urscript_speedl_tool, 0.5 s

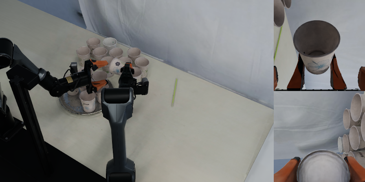R -34 1027 1097, 8 9 99, -5 100 -8, 54. L -135 1018 1073, 88 7 47, 4 -100 7, 96. Camera 1215, 0 72 69, 100 0 0

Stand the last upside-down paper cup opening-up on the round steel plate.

speedl(in_tool([0.000, 0.000, 0.000, 0.00, 0.00, 0.00]), a=5) # right
rq_move(131) # right
speedl(in_tool([0.010, 0.002, 0.099, 0.00, 0.00, 0.00]), a=5) # left
rq_move(10) # left
